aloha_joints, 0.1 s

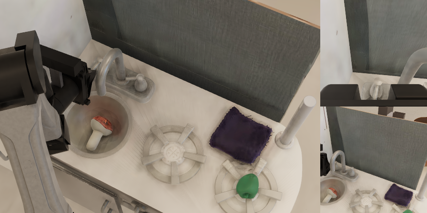R joints 43 139 37 80 38 9, 368 203 50, 96 4 -29, 6 -100 8, 11. Camera -4 -167 971, 37 20 -91, 47 -88 0
[0.745, 2.425, 0.648, 1.399, 0.671, 0.163, 0.15]

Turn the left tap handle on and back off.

[0.751, 2.427, 0.647, 1.419, 0.679, 0.163, 0.16]
